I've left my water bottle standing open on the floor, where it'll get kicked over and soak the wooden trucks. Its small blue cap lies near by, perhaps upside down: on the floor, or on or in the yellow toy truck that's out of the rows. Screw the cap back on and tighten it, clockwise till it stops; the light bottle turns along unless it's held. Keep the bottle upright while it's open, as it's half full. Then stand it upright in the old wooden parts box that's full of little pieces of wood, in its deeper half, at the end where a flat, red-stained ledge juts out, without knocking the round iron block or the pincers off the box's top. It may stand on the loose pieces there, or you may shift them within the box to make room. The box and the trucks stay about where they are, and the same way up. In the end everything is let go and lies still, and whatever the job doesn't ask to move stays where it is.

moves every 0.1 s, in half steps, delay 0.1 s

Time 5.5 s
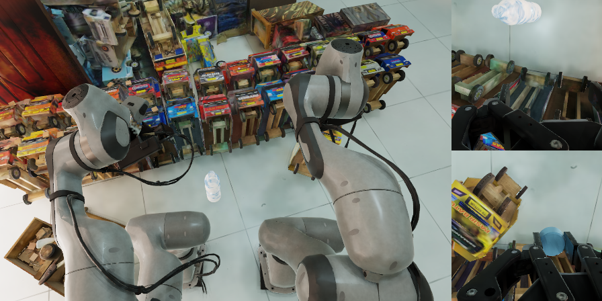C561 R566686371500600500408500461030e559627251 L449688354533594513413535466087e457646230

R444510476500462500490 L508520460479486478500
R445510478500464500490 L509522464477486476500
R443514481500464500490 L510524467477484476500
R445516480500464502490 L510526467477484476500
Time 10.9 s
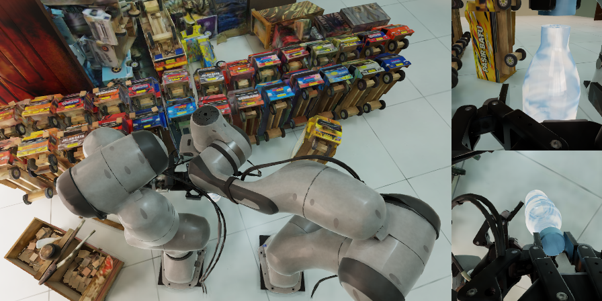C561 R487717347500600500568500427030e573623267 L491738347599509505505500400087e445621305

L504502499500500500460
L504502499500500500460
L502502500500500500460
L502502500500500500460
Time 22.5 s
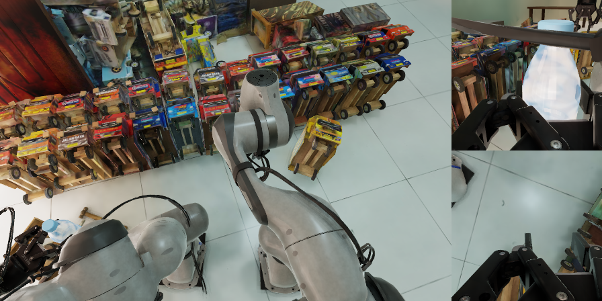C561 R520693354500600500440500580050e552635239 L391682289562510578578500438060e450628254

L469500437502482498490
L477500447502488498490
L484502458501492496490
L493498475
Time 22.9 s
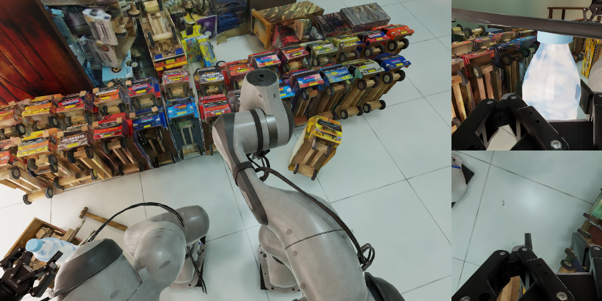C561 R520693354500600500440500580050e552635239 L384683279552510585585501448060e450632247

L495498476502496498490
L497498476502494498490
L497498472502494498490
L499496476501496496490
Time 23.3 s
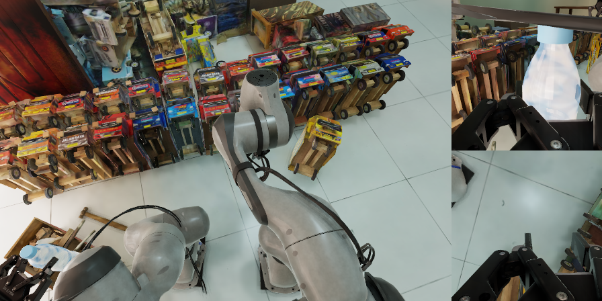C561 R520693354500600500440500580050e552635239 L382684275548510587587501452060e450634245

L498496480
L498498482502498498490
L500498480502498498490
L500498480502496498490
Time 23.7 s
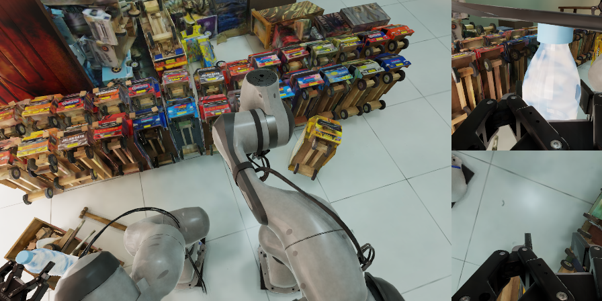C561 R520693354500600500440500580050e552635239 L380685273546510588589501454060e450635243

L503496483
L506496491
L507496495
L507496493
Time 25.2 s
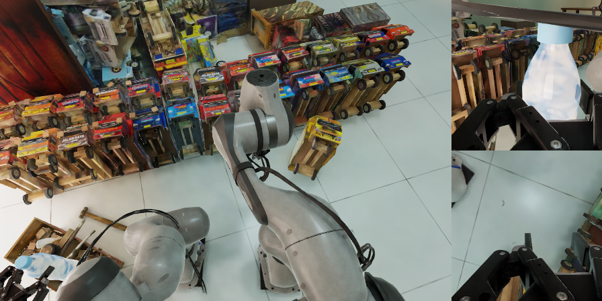C561 R520693354500600500440500580050e552635239 L380687270545509589589500455060e450637240

L494574499
L498564498
L500554500
L498546502
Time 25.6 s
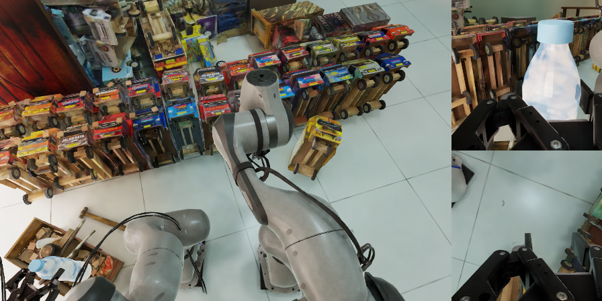C561 R520693354500600500440500580050e552635239 L379701270545508589589500455060e448643234

L498526500
L500520498
L500520500
L500524500
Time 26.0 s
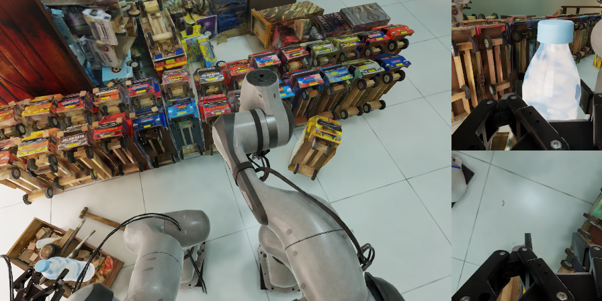C561 R520693354500600500440500580050e552635239 L378707270545508589589500455060e447646231

L500522502
L500518500
L500516500
L500516500
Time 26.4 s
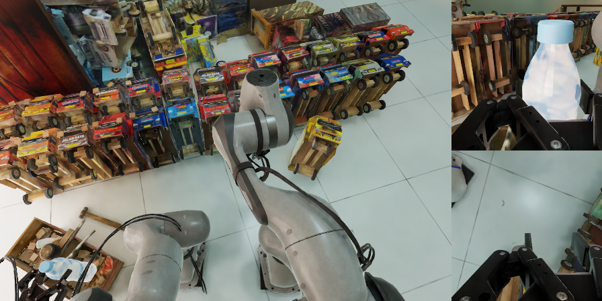C561 R520693354500600500440500580050e552635239 L378711270545508589589500455060e446647230

L500518500
L500512500
L498508500
L498508500
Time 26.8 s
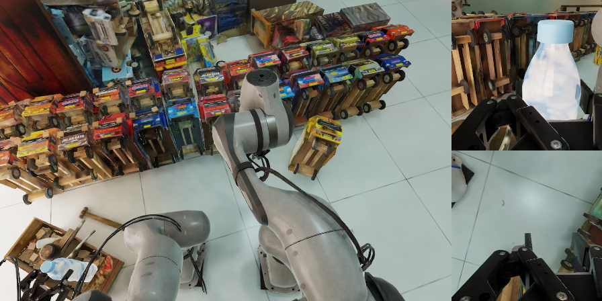C561 R520693354500600500440500580050e552635239 L379712270545507589589500455060e446648229

L498508500
L500508500
L500508500
L500508500
L498508500
L498506500
L498506500
L500506500
L500506500
L500506500
L498506500500500500527
L498506498500500500527
L497504495500500500527
L496502493500500500527
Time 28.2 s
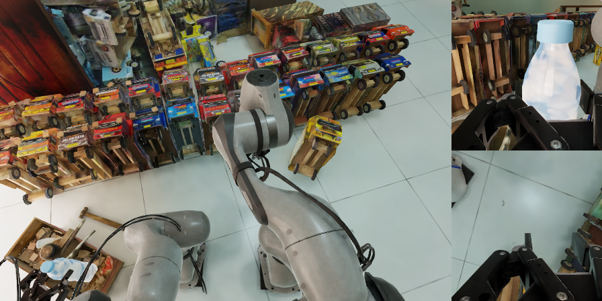C561 R520693354500600500440500580050e552635239 L378713270545507589589500455065e445649229

L491486477500500500517
L483480465500500500508
L479476453
L481480457
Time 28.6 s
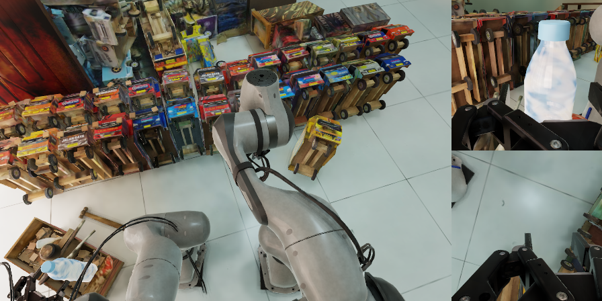C561 R520693354500600500440500580050e552635239 L376711265544508589590500456087e444651228

L482482463
L492486479
L495488485
L495490485
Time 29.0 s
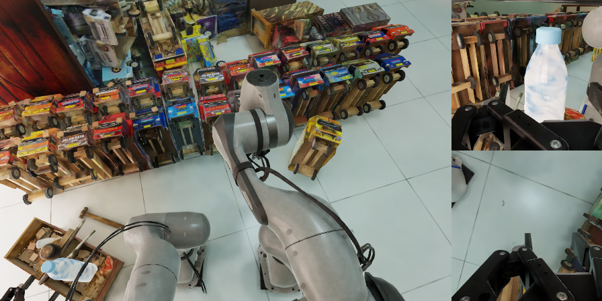C561 R520693354500600500440500580050e552635239 L372709259545508589589500455087e442655225

L492488479
L495488483
L495490487
L495490487
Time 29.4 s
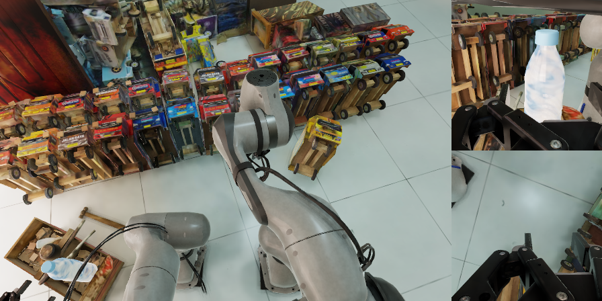C561 R520693354500600500440500580050e552635239 L371708256544508589589500455087e441656224

L495490485
L497490486
L498492492
L502494498
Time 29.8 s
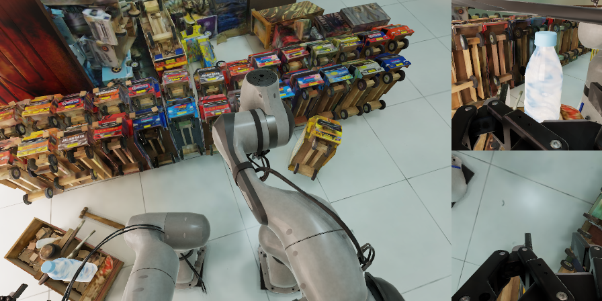C561 R520693354500600500440500580050e552635239 L370707253544508589589500455087e440657224

L502496500
L502496500
L502496500
L502496500
L502496500
hold
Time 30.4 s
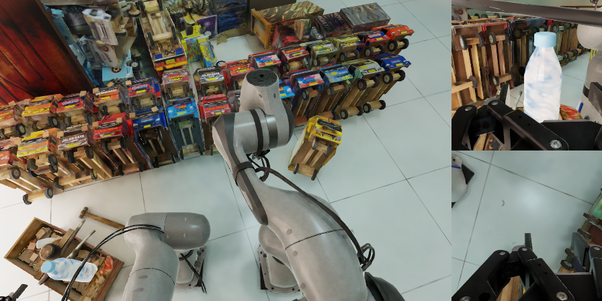C561 R520693354500600500440500580050e552635239 L370706253545508589589500455087e439658224

hold
hold
hold
hold
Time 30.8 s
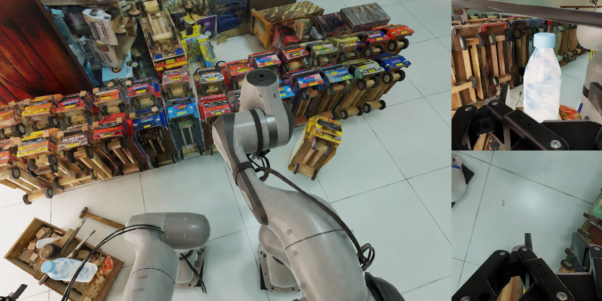C561 R520693354500600500440500580050e552635239 L370706253545508589589500455087e440658224

hold
hold
hold
hold
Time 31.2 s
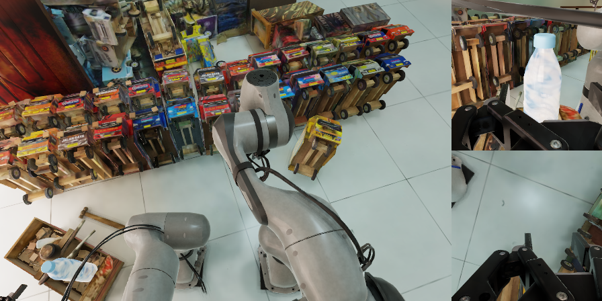C561 R520693354500600500440500580050e552635239 L370706253545507589589500455087e440658224

hold
hold
hold
hold
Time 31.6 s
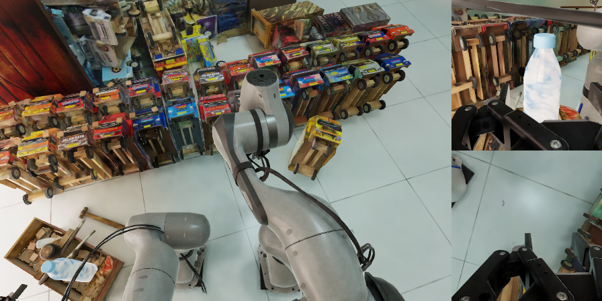C561 R520693354500600500440500580050e552635239 L370706253545507589589500455087e440658224

done
